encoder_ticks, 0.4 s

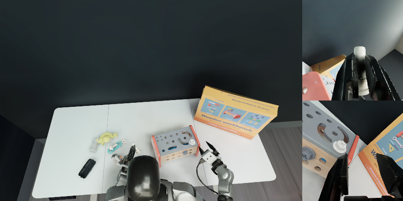R joints 38 -47 -42 -23 31 -8 38, 224 -292 211, 91 32 -27, 42 -73 54, 42. L joints 20 14 -12 -43 -79 6 -20, 230 70 244, 79 -37 49, -56 -9 82, 12. Camera -96 -23 1140, 56 -1 -83, -5 -100 -2
2478,1517,1569,1790,2399,1951,2484,42,2271,2205,1914,1564,1154,2118,1823,12

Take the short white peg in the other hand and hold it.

2426,1516,1615,1774,2324,1920,2476,43,2272,2205,1914,1563,1151,2118,1823,0
